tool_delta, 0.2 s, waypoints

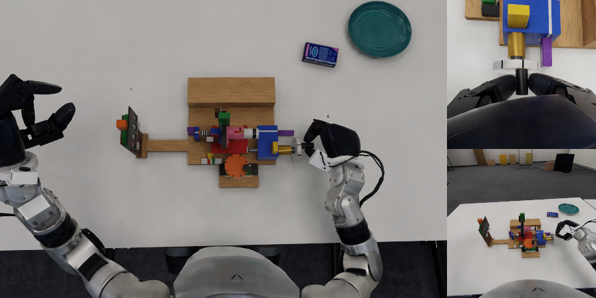R 204 755 178, -50 86 8, 0 -10 99, 12, tips -19 71 117, -18 99 118, -53 46 56. L -234 441 176, 81 15 57, -17 -87 47, 25, tips 7 67 123, 13 107 122, 51 52 62. Camera 832, 0 98 22, 100 0 0

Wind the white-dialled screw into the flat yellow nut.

R497507506500500500488t500500500i500500500 L500500500500500500505t500500500
